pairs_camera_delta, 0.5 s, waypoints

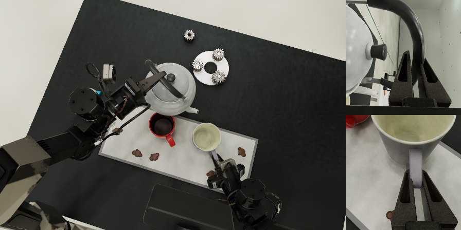R 138 141 719, -31 -63 71, 92 -37 8, 12. L -35 -101 558, 75 -64 16, 4 -20 -98, 11. Camera 810, 0 -20 -98

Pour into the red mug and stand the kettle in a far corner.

R: position x=+0 y=-1 z=+0 rotation rx=-0.1 ry=+0.2 rz=+0.1 grip=-12 | L: position x=+49 y=+58 z=-20 rotation rx=+10.4 ry=-7.5 rz=+4.1 grip=-11
